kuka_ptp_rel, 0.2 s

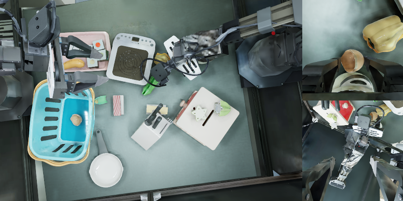R joints -2 -27 32 -4 25 -22, 24 -64 308, 4 85 -52, -91 -18 -38, 61. L joints -3 9 36 -3 48 -30, -27 171 22, -3 6 -100, -88 -47 0, 44. Camera 143 36 774, -6 1 -100, 13 99 0

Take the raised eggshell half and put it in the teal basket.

R: GRIP(62.8)
L: PTP_REL {A1 0.01, A2 -1.25, A3 -0.53, A4 0.04, A5 1.63, A6 -0.12}
L: GRIP(0.0)
